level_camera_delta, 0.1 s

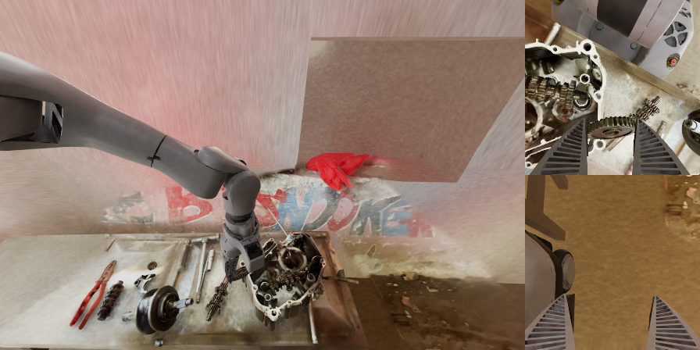R 434 841 107, 0 99 14, 100 0 -1, 119. L -59 557 329, -3 100 1, -89 -3 -46, 71. Base. Camera 721, 0 54 84, 100 0 0

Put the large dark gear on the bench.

R500500500500500500501 L447504518508500505489 B500500500
